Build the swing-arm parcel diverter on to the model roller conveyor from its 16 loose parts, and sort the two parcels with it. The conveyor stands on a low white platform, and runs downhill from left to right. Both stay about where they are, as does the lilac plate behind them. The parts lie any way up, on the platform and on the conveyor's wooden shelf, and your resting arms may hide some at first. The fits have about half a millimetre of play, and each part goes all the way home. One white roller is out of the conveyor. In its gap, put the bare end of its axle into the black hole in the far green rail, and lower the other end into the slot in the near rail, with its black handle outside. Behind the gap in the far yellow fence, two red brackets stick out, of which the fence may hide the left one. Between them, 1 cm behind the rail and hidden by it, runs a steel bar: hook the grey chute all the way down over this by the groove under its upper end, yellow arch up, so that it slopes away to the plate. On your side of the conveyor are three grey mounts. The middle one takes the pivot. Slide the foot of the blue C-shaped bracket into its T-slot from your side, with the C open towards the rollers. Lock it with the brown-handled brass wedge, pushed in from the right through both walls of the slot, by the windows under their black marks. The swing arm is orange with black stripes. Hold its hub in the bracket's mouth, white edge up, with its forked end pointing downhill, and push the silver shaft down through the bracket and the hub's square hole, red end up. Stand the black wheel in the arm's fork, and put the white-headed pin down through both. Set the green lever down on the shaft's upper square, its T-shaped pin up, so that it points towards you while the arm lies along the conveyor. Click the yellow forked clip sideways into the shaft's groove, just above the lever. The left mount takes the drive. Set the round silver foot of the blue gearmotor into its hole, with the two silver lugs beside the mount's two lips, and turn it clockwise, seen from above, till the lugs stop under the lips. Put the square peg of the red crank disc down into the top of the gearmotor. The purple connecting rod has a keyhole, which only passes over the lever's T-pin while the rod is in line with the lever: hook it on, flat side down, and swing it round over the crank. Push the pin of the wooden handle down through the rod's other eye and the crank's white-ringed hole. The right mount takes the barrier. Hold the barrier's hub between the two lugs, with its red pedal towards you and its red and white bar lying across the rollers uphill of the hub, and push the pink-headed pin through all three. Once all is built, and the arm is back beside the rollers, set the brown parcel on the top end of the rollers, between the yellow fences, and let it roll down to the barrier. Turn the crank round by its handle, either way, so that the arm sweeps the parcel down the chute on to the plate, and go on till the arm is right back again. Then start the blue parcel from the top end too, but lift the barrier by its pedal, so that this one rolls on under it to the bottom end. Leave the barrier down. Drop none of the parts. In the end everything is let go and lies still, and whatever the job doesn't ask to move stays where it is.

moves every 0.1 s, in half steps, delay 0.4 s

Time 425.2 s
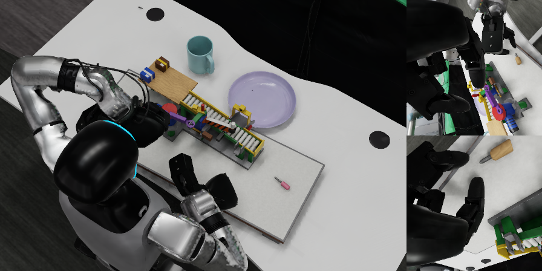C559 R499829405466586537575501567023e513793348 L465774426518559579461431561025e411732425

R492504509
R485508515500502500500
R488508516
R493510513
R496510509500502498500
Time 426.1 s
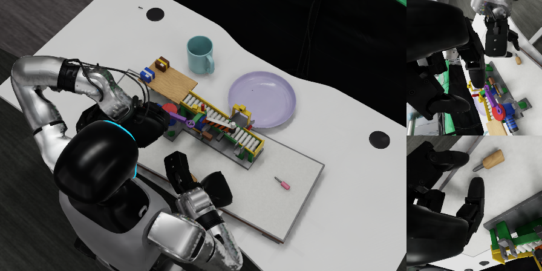C559 R497831407466586537575501566023e511795350 L465774426518559579461431561025e411732425

R496508507500502500489
R500500500500500500489
R500500500500500500492
R499498496
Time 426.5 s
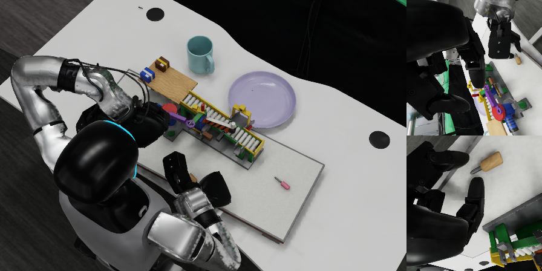C559 R496832408467587538575500566023e510795350 L465774426518559579461431561025e411732425

hold
hold
hold
hold
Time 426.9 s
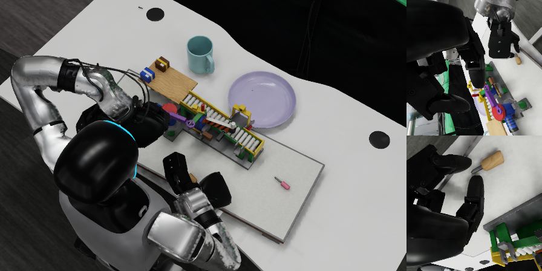C559 R496832408468587538575500566014e510795350 L465774426518559579461431561025e411732425

hold
hold
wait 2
R499500504
R497502505
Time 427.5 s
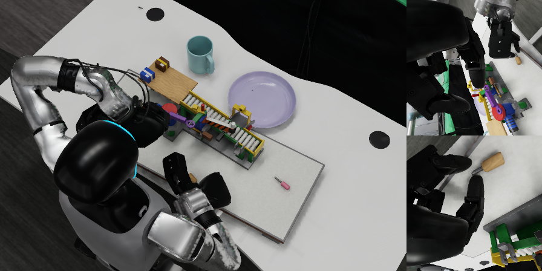C559 R496832408467587537575500566014e510795350 L465774426518559579461431561025e411732425

R498502508
R500502508502502500500
R500502508
R498502510
R498502508500500500488
R501502506500500500488
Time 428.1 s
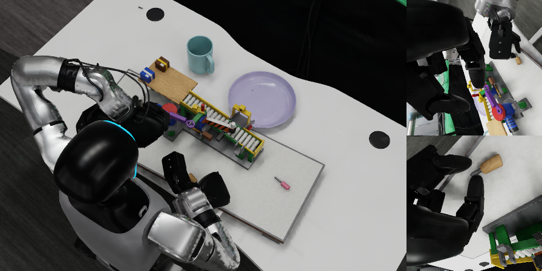C559 R495833408467587537575501566014e509795351 L465774426518559579461431561025e411732425

R502500502500500500495
hold
hold
hold
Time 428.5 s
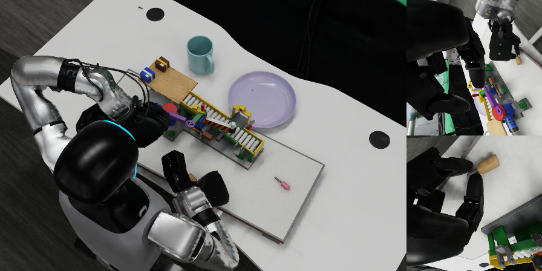C559 R495833409466586538576501565002e509796352 L465774426518559579461431561025e411732425

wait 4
R502494502
R502488502
R500484500
R496480499
R496486499
R498494500
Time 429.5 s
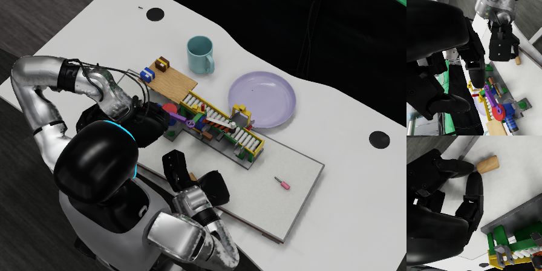C559 R496832410467586538576501565001e509795352 L465774426518559579461431561025e411732425

R498498500
hold
hold
hold
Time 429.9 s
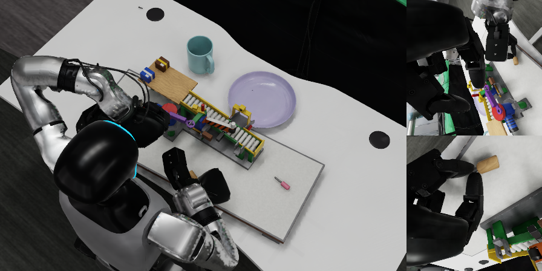C559 R496830410467586538576501565001e509795352 L465774426518559579461431561025e411732425

hold
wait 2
R500494500 L500498500484502497500
R500490500 L500498500469504491500
R498482500 L498494500459504489500
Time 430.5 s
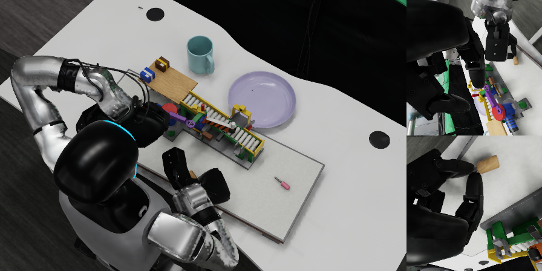C559 R495830410466586538576501565001e509795352 L465774426518559579461431561025e410732425

R498474500 L498492498458504487500
R498468500511494508500 L499488496460502487500
R500468500521488517500 L499488496459500489500
R496458507528484524500 L499486494457500489500
R486444518531480529500 L498484491453498488500
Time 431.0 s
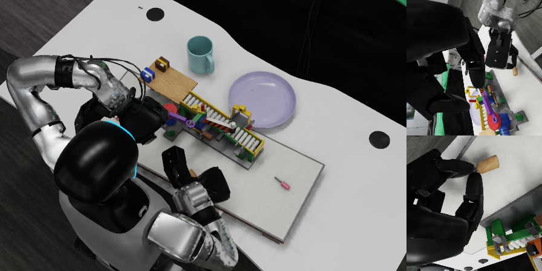C559 R495827410466586538576501565001e510795351 L465774425523574564459448575025e408734424

R485428523533480527500 L498484491455496489500
R487422524533480527500 L498484489455496489500
R488416526533482527500 L498486489455496489500
R492414527531484527500 L498486491457494489500
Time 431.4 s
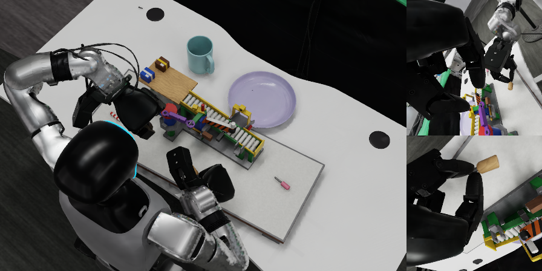C559 R495820411453576546570500571001e515791348 L464773425528586543455471585025e406735424

R496436520523490519500 L500488492469496491500
R498436520523490517500 L502486492469496493500
R497428522525488519500 L502486492465494493500
R500440520521490517500 L501488494469496493500
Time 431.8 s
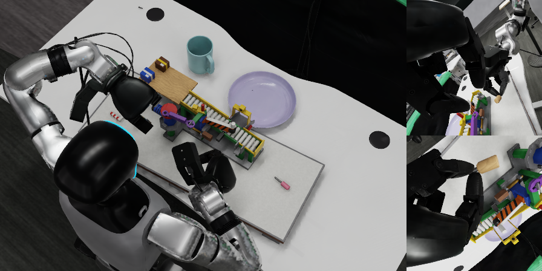C559 R493807415437558552562497579001e521787346 L464771424532592521451497587025e406736424

R500438520523488517500e502498500 L501490494467494493500
R500432520526486520500 L502488492463494492500
R505428524532486523500 L504488493457490491500
R506438520532486525500 L503486495455490491500
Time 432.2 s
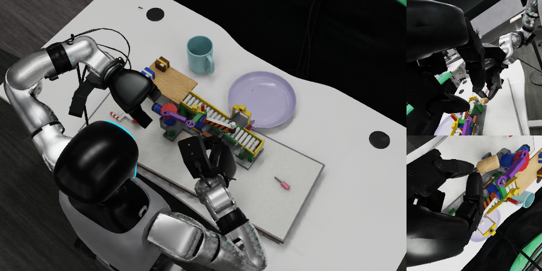C559 R492796418428544554557493582001e522785346 L463770423534594506448514584025e406738425

R509452516532486523500 L505488497453488490500
R508466512532486523500 L505488497453488490500
R511480508523492515500 L507488497455486491500
R511488506513498507500 L506488499457486493500
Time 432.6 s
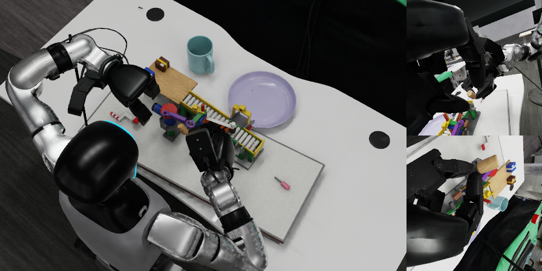C559 R491787421419527551550489586001e523785346 L463769422537592490444531577025e406739425

R510494502 L508490500455486492504
R508496502 L508492502455486492500e501524506
R508496502 L510492502455484492500
R508496502 L511488504458484493500
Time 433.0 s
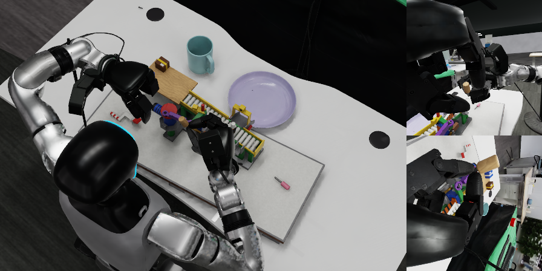C559 R491782422412509548546481587001e521786345 L464769422542584467439554558025e407742427

R506498501 L513488505458484493500
R504500501 L511498506456484495500
L512500509456482495500
L512498509458482495500
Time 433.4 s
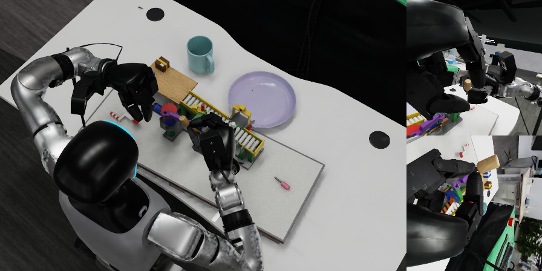C559 R491781423412508548546481587001e521786345 L465769422548572450435568536025e407746428

L514498509458482497500
L514500509458482497500
L514502509455482499505
L514502509457480499505
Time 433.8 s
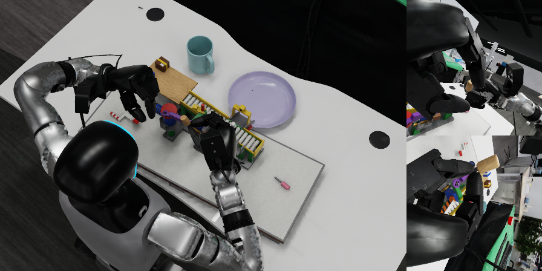C559 R492781423413508548546480587001e521786345 L467771424554558439433574510025e408749428

L516502510457480499500
L516504510457480499500
L517506508457480501505e496520497
L517506508457480501505e495518497
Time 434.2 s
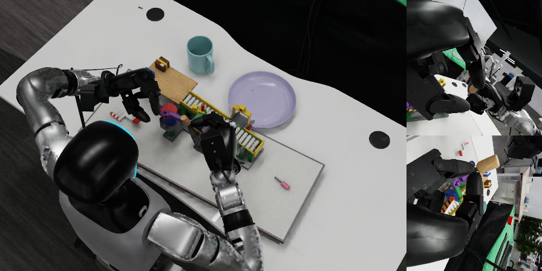C559 R492781423413508548546480587001e521786345 L469772425561542433433573484025e408752429

L519502506457482501505
L521498506459482500505
L520504504459482502505
L518506502457482501505
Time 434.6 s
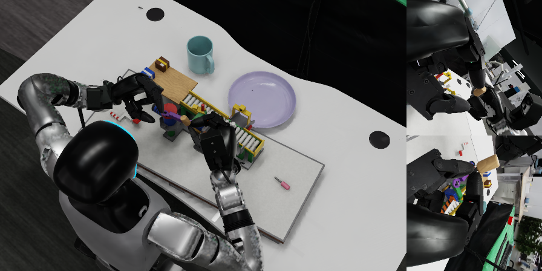C559 R492781423413508548546480587001e521786345 L472775426569525432435563457025e409754429

L518504500456482503500
L521504498456482503500
L519502496460484504500
L518500494465486503500
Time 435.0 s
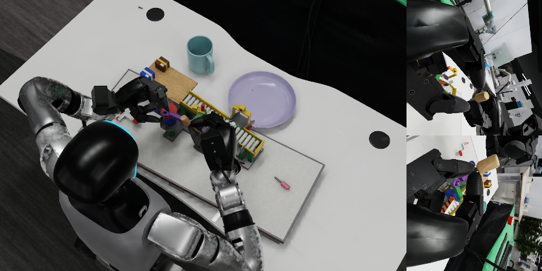C559 R492781423413508548546480587001e521786345 L475775428577510437441550436025e409756429

L514500493471488502500
L514496491473490501500
L515496489473490502500
L515496489473490502500
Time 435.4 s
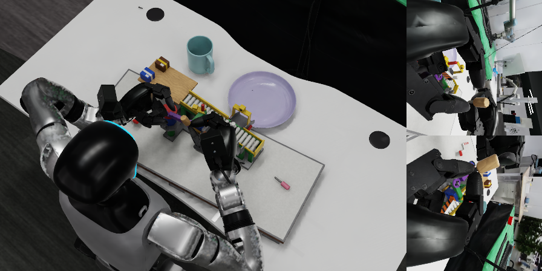C559 R492781423413508548546480587001e521786345 L478776428583499444447533422025e410757429

L511494488482496500500
L506492491492500498500
L504490493
L504490493e495504497
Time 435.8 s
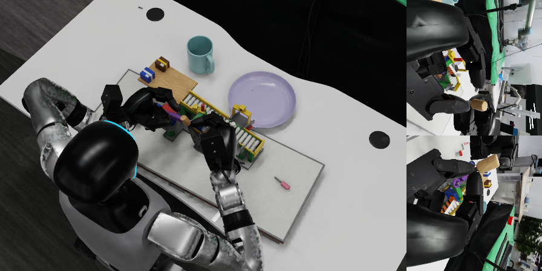C559 R492781423413508548546480587001e521786345 L481777428587492452454518413025e410758429

L502492492e495504497
L502490492
L502490492
L499494494
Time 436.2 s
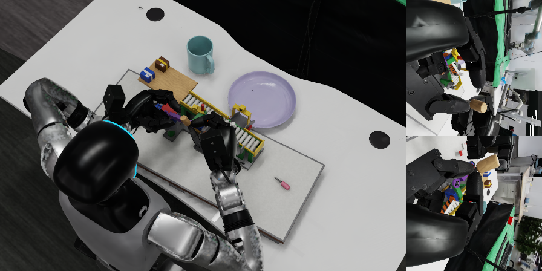C559 R492781423413508548546480587001e521786345 L482777428589491455457512411025e411758430

L499498496
hold
hold
hold
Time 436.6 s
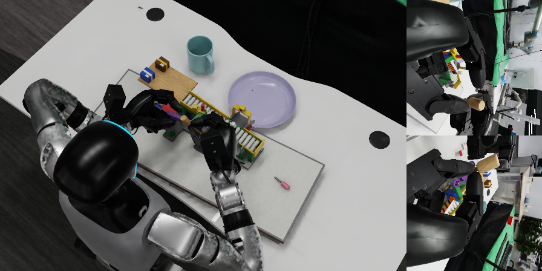C559 R492781423413508548546480587001e521786345 L482776427588489454455512411025e410759429

hold
L509500496500502498500
L516498491501502496500
L518498492
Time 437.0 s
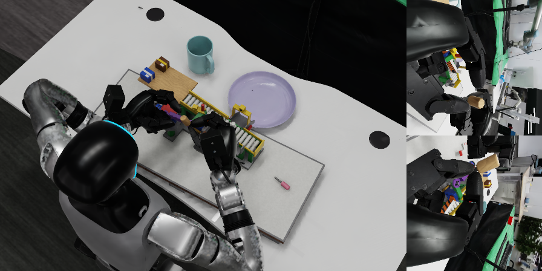C559 R492781423413508548546480587001e521786345 L482776427588489454455513411025e410759429

L515498495
L515500495502500498500
L513498495
L513496495
